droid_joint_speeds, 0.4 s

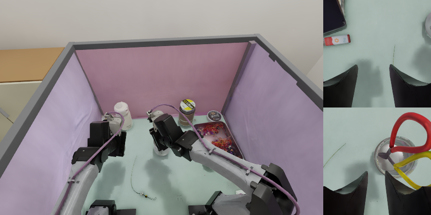R joints 42 73 53 -23 7 7, 272 3 160, 62 40 -67, 53 -85 -1, 26. L joints -4 54 44 -36 5 5, 257 188 145, 67 -13 -73, -19 -98 1, 50. Camera -109 -3 806, 67 -2 -74, -4 -100 -1

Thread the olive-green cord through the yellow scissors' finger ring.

[-0.14, -0.31, -0.07, -0.28, -0.20, 0.06, 0.69, -0.26, -0.17, -0.60, 0.62, -0.08, -0.09, 0.53]
